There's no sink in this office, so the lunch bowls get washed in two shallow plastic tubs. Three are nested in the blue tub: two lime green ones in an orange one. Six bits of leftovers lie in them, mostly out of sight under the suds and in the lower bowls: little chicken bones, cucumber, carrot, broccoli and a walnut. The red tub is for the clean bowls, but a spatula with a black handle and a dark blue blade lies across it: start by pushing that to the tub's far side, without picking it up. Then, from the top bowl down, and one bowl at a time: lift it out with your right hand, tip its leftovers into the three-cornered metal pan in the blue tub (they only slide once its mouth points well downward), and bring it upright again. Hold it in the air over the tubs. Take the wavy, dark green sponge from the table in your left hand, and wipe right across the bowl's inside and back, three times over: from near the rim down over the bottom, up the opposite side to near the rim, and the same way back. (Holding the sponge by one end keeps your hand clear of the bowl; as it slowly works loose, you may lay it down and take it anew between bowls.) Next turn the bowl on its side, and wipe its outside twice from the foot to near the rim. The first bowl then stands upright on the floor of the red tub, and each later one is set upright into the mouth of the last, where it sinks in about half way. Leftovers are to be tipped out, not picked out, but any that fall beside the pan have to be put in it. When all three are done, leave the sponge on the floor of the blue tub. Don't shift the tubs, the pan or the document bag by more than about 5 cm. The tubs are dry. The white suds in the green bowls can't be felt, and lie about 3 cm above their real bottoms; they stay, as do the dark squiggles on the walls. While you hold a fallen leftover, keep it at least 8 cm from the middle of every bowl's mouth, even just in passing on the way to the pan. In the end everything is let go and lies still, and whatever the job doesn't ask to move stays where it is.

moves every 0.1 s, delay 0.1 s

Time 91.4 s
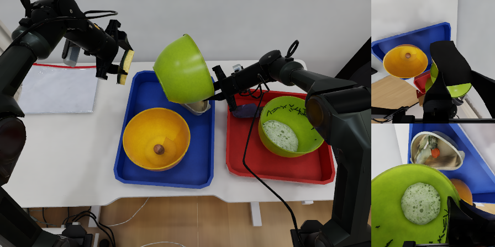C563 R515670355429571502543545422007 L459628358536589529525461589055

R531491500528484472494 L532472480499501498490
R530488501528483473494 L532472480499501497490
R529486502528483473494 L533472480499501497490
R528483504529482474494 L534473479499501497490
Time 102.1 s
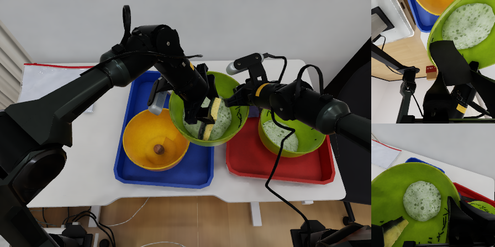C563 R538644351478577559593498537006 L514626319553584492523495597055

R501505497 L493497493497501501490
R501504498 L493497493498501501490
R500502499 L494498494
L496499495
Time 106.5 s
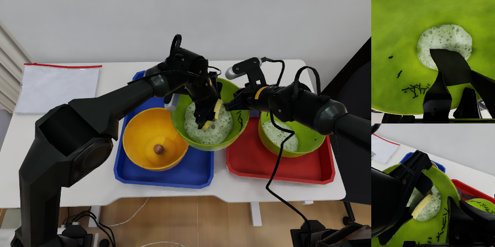C563 R539648349479580556592497538006 L518651334535593507530481594055

R498493505502501502495 L500492469483498495490
R498493505502501502495 L499473471490499490490
R499494504 L498456476496500487490
R499494504 L494447483500498487490
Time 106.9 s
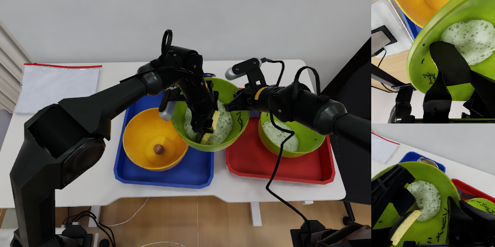C563 R538648349479581555592498538006 L515645322538592491528498596055

R500494505 L492446486502497488490
R500495504 L495457492502497491490
R501497503 L498468496502498493490
R502500501 L504473503502498495490
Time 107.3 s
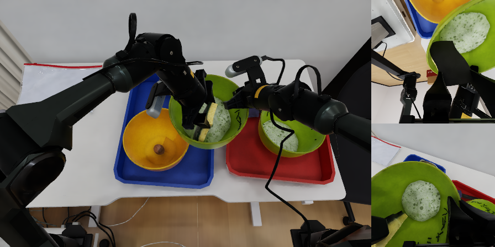C563 R538646350478579557593499538006 L512629319548587494525493596055

R502503499500499498495 L508472508501498496490
R502503500500500499495 L508454510505497493490
R502503500500501500495 L507439511510495489490
R501506503500507506495 L502437516516500485490
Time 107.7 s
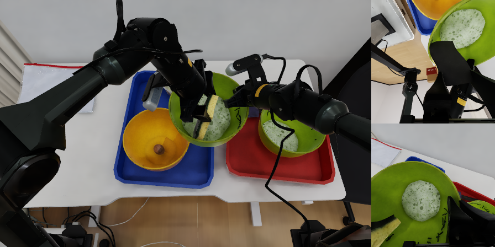C563 R538645351478578559593498537006 L511620319550586494525492596055

R499509505500511512495 L499437520520507482490
R497517508500514516495 L496452525524514481490
R497524508499515517495 L493465528526518482490
R497528509498515519495 L491478527526520484490
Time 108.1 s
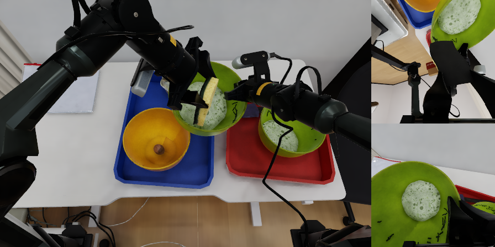C563 R539645356476572565596510525006 L508605319562579498534475591055

R496528510498514519495 L491486527526520485490
R495528511498513519495 L489491528527519486490
R495529512497512520495 L488494528527518487490
R494529512497510520495 L487497528528517488490
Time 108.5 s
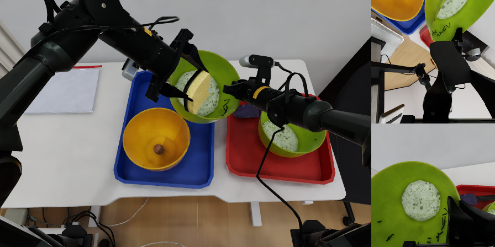C563 R538652361472565571594533507006 L502604323571570494551454572055

R493529512496509520495 L486499527529517488490
R491528512496508520495 L484502527529517489490
R490527513496508521495 L483504528530516490490
R489524514497507522495 L481508528531515491490
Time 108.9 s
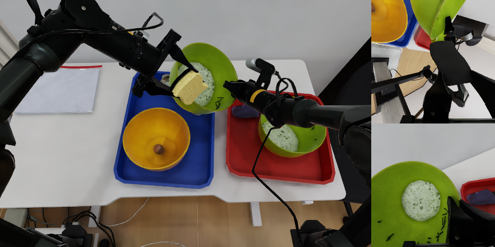C563 R537661367467560573584554494006 L496607327577563492559433545055

R489522515497506522495 L480513527530515493490
R487520514497505523495 L479517528531515494490
R486519513497504523495 L478520530532514496490
R485517512496503524495 L478525532533513497490
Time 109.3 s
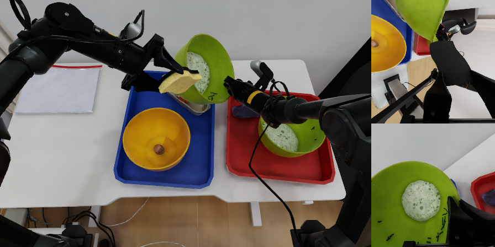C563 R534668373459552575566573485006 L489612333581558494559420511055

R485516511496502524495 L477527534534511499490
R484514509496501524495 L477530537535509500490
R483512508496499524495 L476531542536507501490
R483510507497498523495 L475533547537504503490
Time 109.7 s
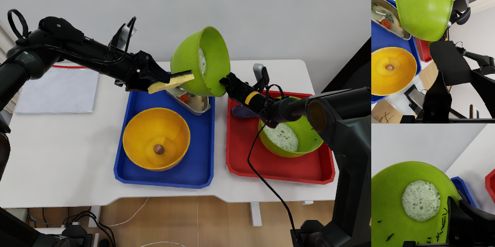C563 R530673378450542576542588479006 L482620337582557495554420475055

R483509506497497523495 L473535549538503504490
R482508505497496522495 L473536549538502506490
R482506504497496521495 L473536548537502507490
R483505502497495518495 L476532545533500508490
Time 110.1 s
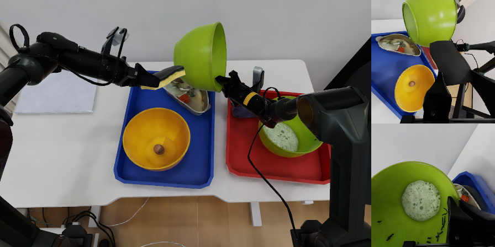C563 R525675382440529574516596476006 L476629347582557507550435443055

R483504500498495515495 L478528542529499508490
R486504498498496510495 L482522536522497507490
R488504497499496506495 L484517531516495507490
R491504496499497503495 L487512526511494506490
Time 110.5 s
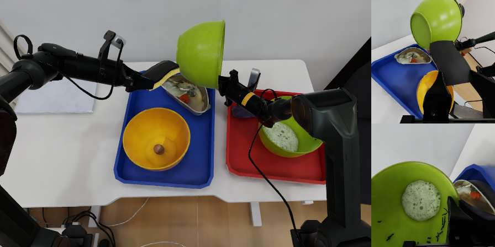C563 R521675383433519572500597474006 L472635353581556516548453426055

R493504496 L488510523507494505490
R493504495 L489508521505493504490
R493505495 L489508520505493504490
R493505495 L490507520505493504490
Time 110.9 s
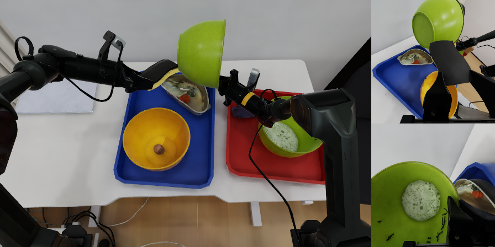C563 R521674384432518571498597474006 L471636355581556518548456424055

R493505495 L490507520505494505490
R494504496 L491506517504494504490
R495503497 L493503514504496503490
R497502497 L496500509503497502490
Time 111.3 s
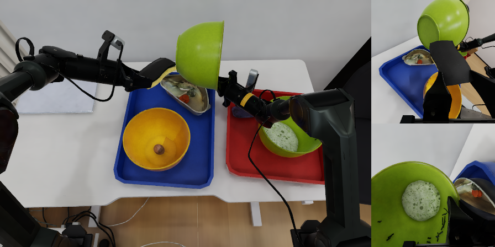C563 R520675383432518571498597474006 L469638357578558522552459425055

R500501499 L498499505
L500499502
hold
hold
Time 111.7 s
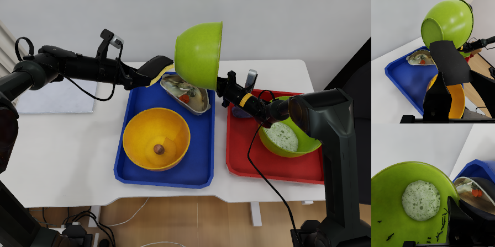C563 R519675383431518570499597474006 L468638359577559525554461426055

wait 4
L503498502499502501490
L505497504497503501490
L510497506494505503490
L516499504490507505490
L518501502489508507490
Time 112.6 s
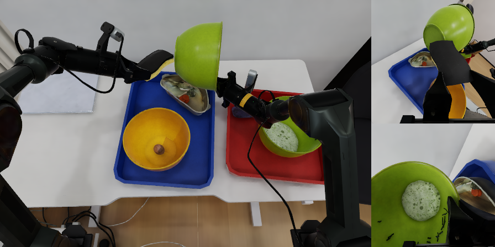C563 R519676382431518570499597474006 L469636363576560524554461425055

L516502501488507508490
L512504500489505509490
L510505499490504508490
R497499499 L516502489492501506490
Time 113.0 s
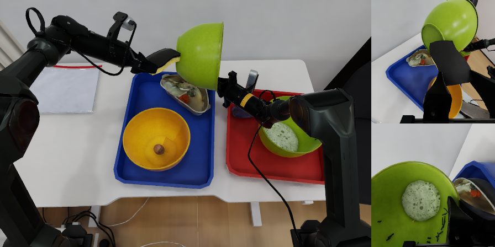C563 R520676383432519571499596473006 L473635367572568514553459426055

R496498499 L521499479494499505490
R496497499 L535493468496496505490
R496497499 L545487461498493505490
R496497499 L551485461498492505490
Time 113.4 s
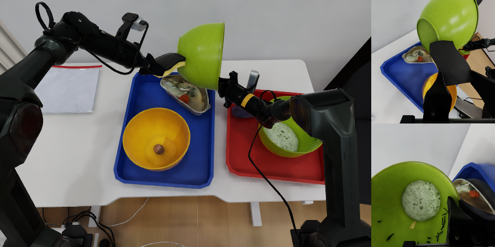C563 R521677383433520571499596472006 L479634362568573513558458431055

R495497499 L552486464499491505490
R496498499 L547489472499490506490
R496498498 L544491478500490505490
R496498498 L545492481500491504490
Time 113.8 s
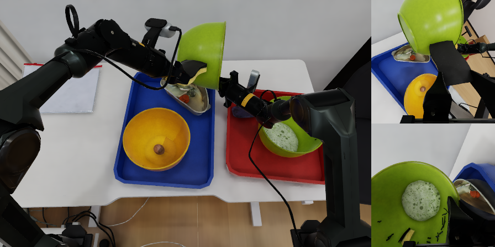C563 R521676383433519572498596472006 L494629351561577518568461438055

R496499499 L547492483501493503490
R496499498 L546491486502495502490
R497499499 L541492492502495502490
L523493496503496501490
